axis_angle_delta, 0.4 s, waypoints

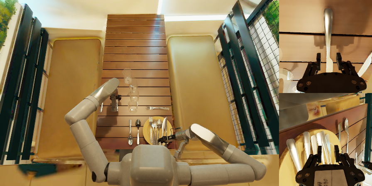R 183 -105 102, -17 70 -70, 11 72 69, 26. L 496 244 46, -1 1 -100, -11 99 1, 33. Camera 68 54 1231, 39 0 -92, 4 -100 1

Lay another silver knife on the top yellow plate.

right position: 0.0 0.0 0.0; rotation: 0.93 0.09 0.37 0.1; gripper: 2.6
left position: -0.1 0.1 -3.7; rotation: -0.31 0.25 0.92 0.2; gripper: 3.3
